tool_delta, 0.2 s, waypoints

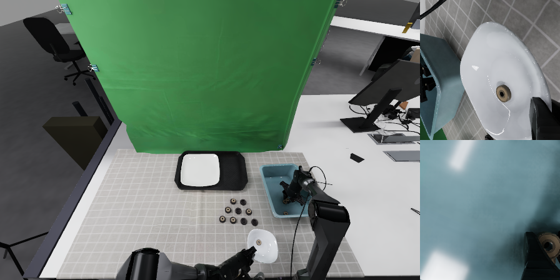R 408 905 421, 0 100 -2, 51 -2 -86, 21. L 156 841 155, 63 67 40, -55 75 -38, 3. Camera 923, -1 72 69, 100 2 0

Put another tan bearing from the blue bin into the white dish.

R486504460500500489487 L500500500500500500497
